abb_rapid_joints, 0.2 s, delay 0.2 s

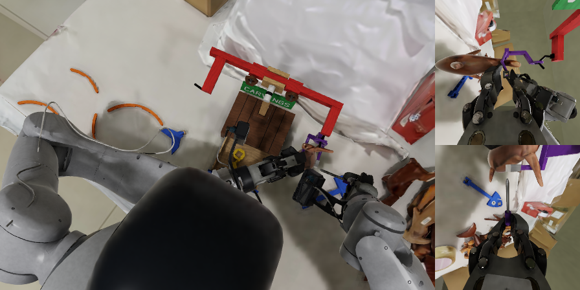R joints -20 -27 25 -128 -43 -35 73, 410 -183 183, 47 17 -86, 86 14 50, 11. L joints 50 -58 -7 -112 -34 -6 42, 397 -60 181, 80 -59 -1, 0 -1 100, 13. Camera 122 -30 1221, 19 12 -97, 54 -84 0
T_ROB_R: MoveAbsJ [-20.4,-27.3,25.1,-128.2,-43.2,-35.1,73.0], vmax, fine, tool0;
T_ROB_R: g_MoveTo 10.6;
T_ROB_L: MoveAbsJ [50.0,-57.9,-7.3,-111.8,-33.9,-6.3,42.2], vmax, fine, tool0;
T_ROB_L: g_MoveTo 13.0;

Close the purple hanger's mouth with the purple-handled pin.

T_ROB_R: MoveAbsJ [-16.3,-29.1,21.3,-126.6,-42.4,-33.4,73.5], vmax, fine, tool0;
T_ROB_R: g_MoveTo 0.0;
T_ROB_L: g_MoveTo 0.0;
